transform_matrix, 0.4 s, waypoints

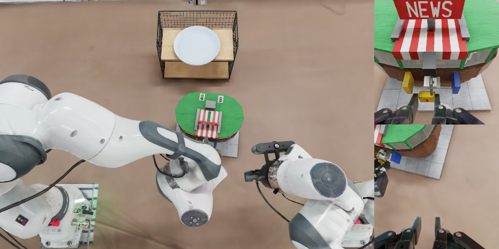R 80 -171 197, 18 15 -97, 12 -98 -14, 22. L 182 -4 110, 69 -9 -72, -13 -99 0, 23. Camera -41 28 1065, 32 2 -95, -1 -100 -3
right matrix: 0.977 0.117 0.177 0.080 0.090 -0.984 0.155 -0.171 0.192 -0.135 -0.972 0.197; gripper: 0.022
left matrix: 0.713 -0.133 0.689 0.182 -0.099 -0.991 -0.089 -0.004 0.694 -0.005 -0.720 0.110; gripper: 0.023

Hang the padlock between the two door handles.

right matrix: 0.977 0.118 0.178 0.080 0.090 -0.984 0.155 -0.171 0.193 -0.136 -0.972 0.197
left matrix: 0.709 -0.135 0.692 0.182 -0.089 -0.991 -0.102 -0.007 0.700 0.011 -0.714 0.100; gripper: 0.000
